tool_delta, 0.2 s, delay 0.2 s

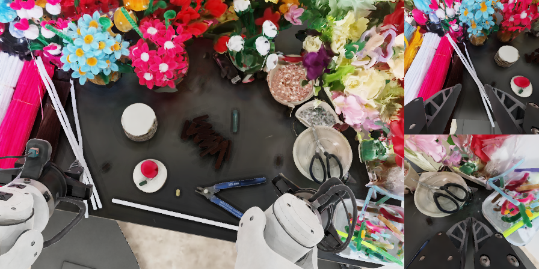R 194 1019 150, 39 86 33, 64 0 -77, 4. L -234 975 208, 10 84 54, 98 0 -18, 45. Camera 1059, 0 97 26, 100 0 0

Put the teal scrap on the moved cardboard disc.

R482477489512501479496 L500500500500500500501
